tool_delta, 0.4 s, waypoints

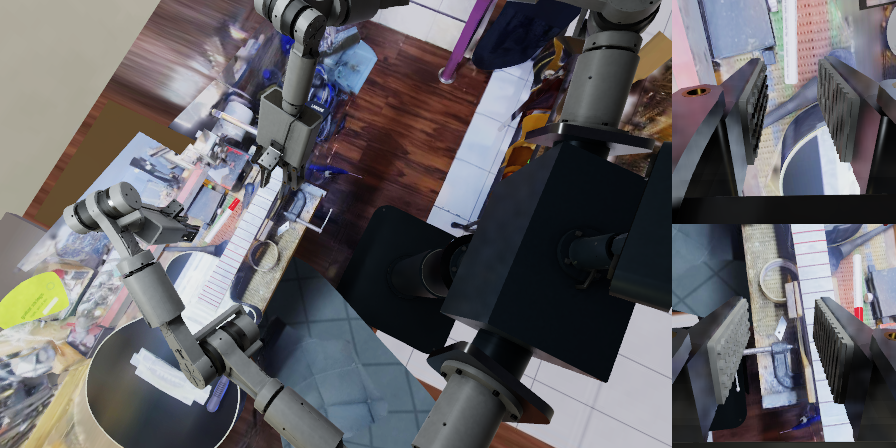R -124 711 198, -28 87 -42, -83 0 55, 34. L -347 849 141, 8 99 13, 82 1 -57, 26. Base. Camera 1014, 0 99 17, 100 0 0

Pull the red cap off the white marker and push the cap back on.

done
